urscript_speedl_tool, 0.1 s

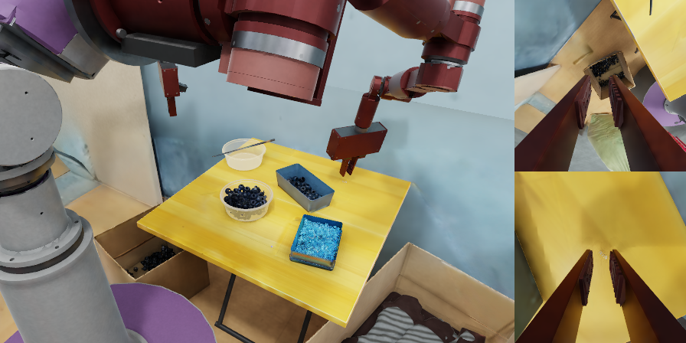R 278 609 972, -9 98 17, 93 3 37, 17. L -273 464 1105, -1 100 0, 31 0 -95, 18. Camera 654, 0 53 85, 100 0 0

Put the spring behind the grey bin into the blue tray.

speedl(in_tool([-0.009, 0.008, 0.038, 0.09, 0.04, -0.50]), a=5) # right
rq_move(207) # right
speedl(in_tool([0.000, 0.000, 0.000, 0.00, 0.00, 0.00]), a=5) # left
rq_move(202) # left
